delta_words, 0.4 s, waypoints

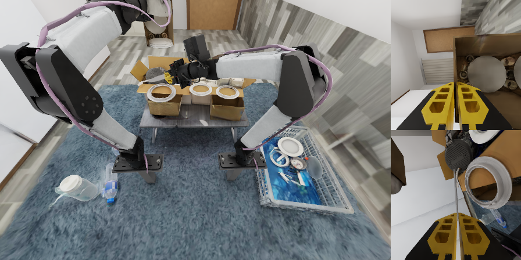R -116 311 531, -81 43 39, 31 89 -33, 2. L -164 81 671, 19 -2 98, -4 100 2, 3. Camera 799, 1 79 61, 100 -2 0

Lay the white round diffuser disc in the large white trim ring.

R left 5 down 6 tipaway 2 ccw 1 close 1 L down 1 near 1 tipaway 0 close 3
